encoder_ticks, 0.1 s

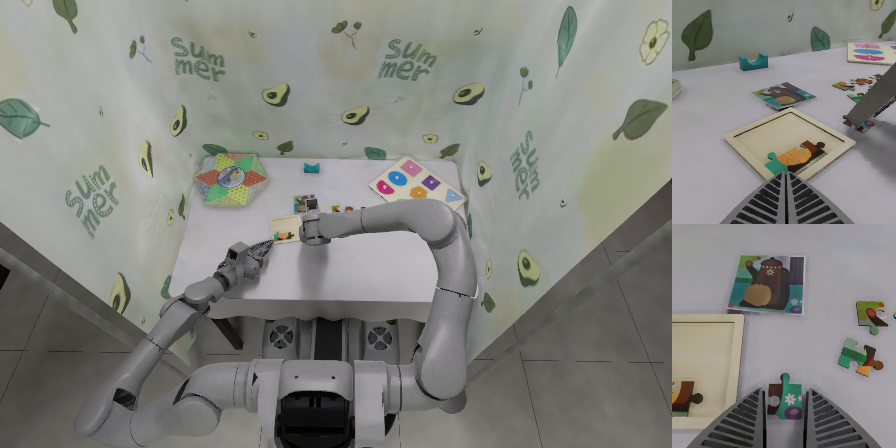R joints 32 -15 -125 -107 163 0 -52, 568 54 24, 50 9 -86, 17 -99 0, 32. L joints 123 61 -20 -133 -59 25 -2, 520 202 19, 78 -46 -42, -50 -86 0, 0. Camera -153 -44 1177, 55 2 -84, 2 -100 -1
2416,1881,625,833,3905,2046,1453,32,3445,2747,1816,534,1379,2331,2026,0

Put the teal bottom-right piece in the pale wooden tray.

2413,1883,624,835,3905,2042,1454,33,3445,2747,1816,534,1379,2331,2026,0
